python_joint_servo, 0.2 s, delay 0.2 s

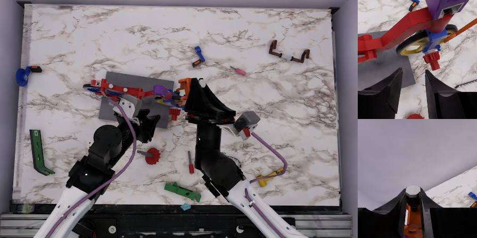R joints 42 96 57 57 43 29, 430 -57 294, 98 -5 20, 10 -76 -65, 19. L joints -28 85 53 7 7 -18, 374 71 160, 73 -53 -42, -42 -85 33, 30. Camera 301 0 853, 8 -1 -100, 0 -100 1
right.servo_j([0.734, 1.680, 0.991, 0.989, 0.751, 0.508])
right.gripper.move(0.019)
left.servo_j([-0.491, 1.480, 0.924, 0.124, 0.127, -0.322])
left.gripper.move(0.030)

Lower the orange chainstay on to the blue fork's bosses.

right.servo_j([0.748, 1.711, 1.016, 0.989, 0.758, 0.500])
right.gripper.move(0.000)
